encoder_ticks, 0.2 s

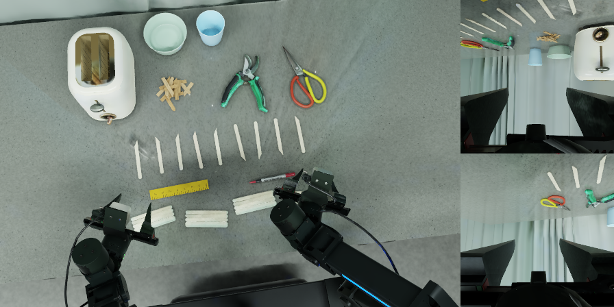R joints 39 68 24 -10 51 47, 274 -205 189, 76 -37 -53, 43 90 -1, 66. L joints 15 53 7 18 36 17, 275 221 196, 82 -39 -41, 42 91 -2, 71. Camera 105 26 1317, 22 -4 -97, -15 -99 0
2491,2823,2323,1939,2632,2587,66,2213,2649,2130,2250,2463,2240,71

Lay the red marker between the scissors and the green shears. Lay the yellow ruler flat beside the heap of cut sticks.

2502,2971,2438,1795,2629,2795,59,2192,2794,2196,2232,2507,2353,66
